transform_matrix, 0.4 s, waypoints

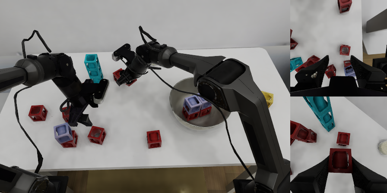R 422 80 82, 33 38 -86, 73 -68 -2, 44. L 229 186 120, -5 -18 -98, -99 12 2, 67. Camera -123 0 695, 59 2 -81, 1 -100 -2
right matrix: 0.597 0.733 0.327 0.422 0.626 -0.680 0.383 0.080 0.503 -0.024 -0.864 0.082; gripper: 0.044
left matrix: -0.117 -0.992 -0.047 0.229 -0.975 0.124 -0.185 0.186 0.189 0.024 -0.982 0.120; gripper: 0.067

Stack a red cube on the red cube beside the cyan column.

right matrix: 0.478 0.817 0.321 0.442 0.662 -0.576 0.480 0.088 0.577 -0.017 -0.817 0.099; gripper: 0.020
left matrix: -0.200 -0.979 -0.050 0.209 -0.964 0.206 -0.169 0.186 0.176 0.014 -0.984 0.102; gripper: 0.068
